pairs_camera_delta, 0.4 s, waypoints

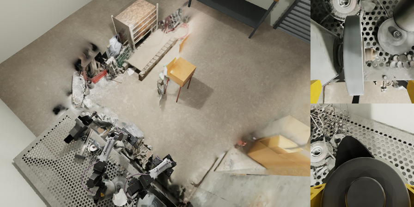R -438 676 1173, -16 95 25, -98 -19 8, 74. L -145 649 1165, -31 68 67, -76 -60 26, 94. Camera 1639, 0 -40 -92

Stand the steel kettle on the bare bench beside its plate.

R: position x=+0 y=-13 z=-28 rotation rx=+0.1 ry=+0.0 rz=+0.0 grip=-40
